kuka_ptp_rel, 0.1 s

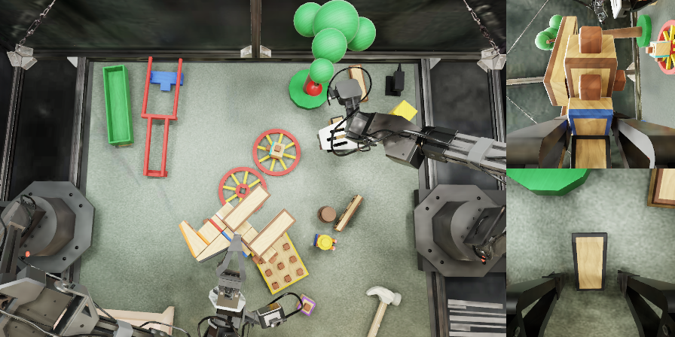R joints -36 8 39 -15 36 53, 215 -211 13, 17 4 -98, 25 -97 0, 57. L joints -32 37 3 80 104 -35, -20 29 187, 97 -24 0, 2 8 -100, 31. Camera 14 -3 861, 15 1 -99, 1 -100 0

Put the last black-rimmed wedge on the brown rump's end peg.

R: GRIP(53.6)
L: GRIP(0.0)
